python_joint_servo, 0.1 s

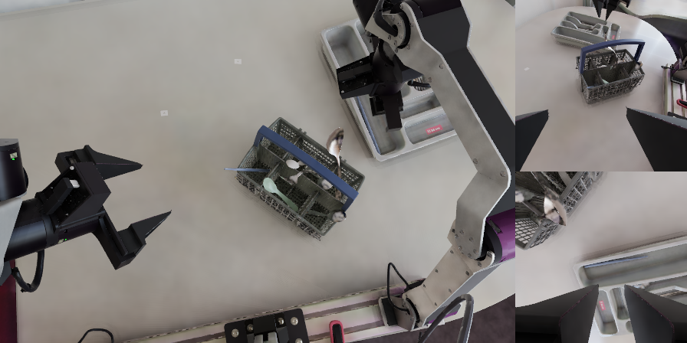R joints 7 114 111 -83 11 -79, 391 -284 204, 8 -20 -98, 99 -7 10, 28. L joints -12 76 78 -62 36 44, 273 125 293, 28 -65 -70, -92 -40 1, 87. Camera 151 -11 761, 25 -5 -97, -19 -98 0
right.servo_j([0.129, 1.991, 1.944, -1.456, 0.188, -1.372])
right.gripper.move(0.028)
left.servo_j([-0.211, 1.330, 1.360, -1.089, 0.626, 0.765])
left.gripper.move(0.087)

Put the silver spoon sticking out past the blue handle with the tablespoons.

right.servo_j([0.234, 1.957, 1.906, -1.481, 0.232, -1.429])
right.gripper.move(0.029)
